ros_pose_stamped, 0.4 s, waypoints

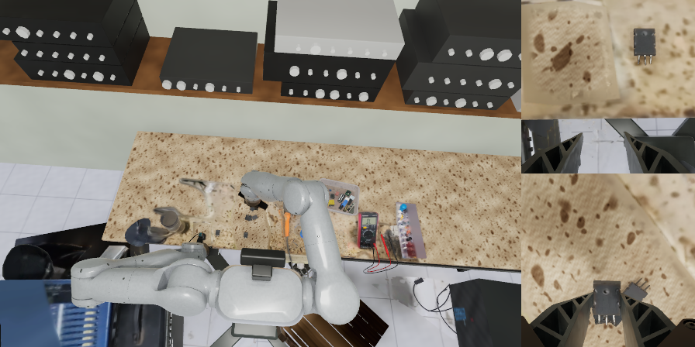R 411 53 57, 0 0 -100, -44 -90 0, 18. L 204 246 38, 34 0 -94, 0 -100 0, 28. Camera -89 15 1324, 48 1 -88, 6 -100 2
right_pose: {position: {x: 0.4112, y: 0.0533, z: 0.0570}, orientation: {x: -0.974, y: 0.228, z: -0.001, w: 0.000}}
right_gripper: {position: 0.0180}
left_pose: {position: {x: 0.2044, y: 0.2464, z: 0.0378}, orientation: {x: -0.985, y: 0.001, z: -0.175, w: 0.002}}
left_gripper: {position: 0.0279}

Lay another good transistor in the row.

right_pose: {position: {x: 0.4125, y: 0.0526, z: 0.0583}, orientation: {x: -0.974, y: 0.226, z: -0.002, w: 0.002}}
right_gripper: {position: 0.0151}
left_pose: {position: {x: 0.1963, y: 0.2487, z: 0.0393}, orientation: {x: -0.985, y: 0.004, z: -0.173, w: 0.001}}
left_gripper: {position: 0.0281}
